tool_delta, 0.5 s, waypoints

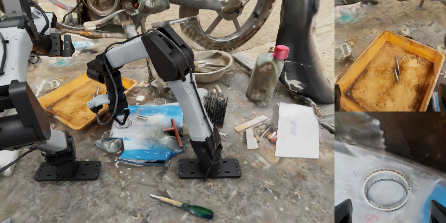R -190 582 663, -1 100 1, -32 -1 95, 74. L -374 331 721, 1 57 82, 100 -1 0, 98. Camera 636, -1 65 76, 100 1 0

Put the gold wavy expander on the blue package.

R497496519502499501501
